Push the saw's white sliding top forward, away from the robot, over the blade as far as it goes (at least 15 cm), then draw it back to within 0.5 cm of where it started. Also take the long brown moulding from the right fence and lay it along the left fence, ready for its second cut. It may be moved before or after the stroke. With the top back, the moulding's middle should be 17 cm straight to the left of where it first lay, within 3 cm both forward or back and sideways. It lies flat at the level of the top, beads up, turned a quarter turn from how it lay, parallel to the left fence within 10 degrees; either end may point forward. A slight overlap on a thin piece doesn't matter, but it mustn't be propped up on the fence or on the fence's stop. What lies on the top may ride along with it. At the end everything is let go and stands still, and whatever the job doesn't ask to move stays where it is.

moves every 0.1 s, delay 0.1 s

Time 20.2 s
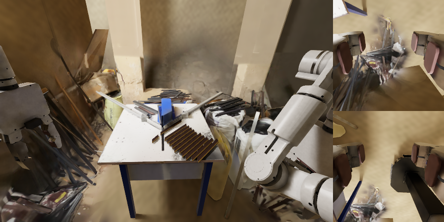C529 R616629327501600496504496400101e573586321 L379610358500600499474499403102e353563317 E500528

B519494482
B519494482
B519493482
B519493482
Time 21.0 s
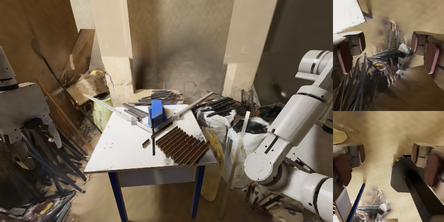C529 R613628324501600496502496400101e569584318 L375608357500600499473499404102e349562316 E500528

B519494482
B519494482
B518494482
B518493482
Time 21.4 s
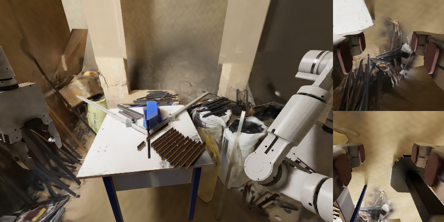C528 R614628330501600496504496400101e571585323 L376609359500600499475500403102e350562318 E500528

B518493482
B519493482
B519494482
B519494482
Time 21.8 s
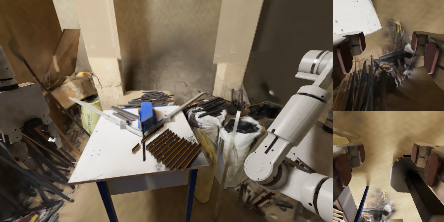C528 R614626329501600496504496400101e570583322 L376607359500600499475499403102e350560317 E500528

B519494482
B519494482
B519494482
B519494482
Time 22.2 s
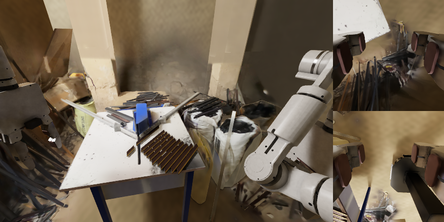C529 R614632328501600496502496400101e570589322 L377613362500600499473499404102e350566322 E500528

B519494482
B519494482
B519494482
B519494482
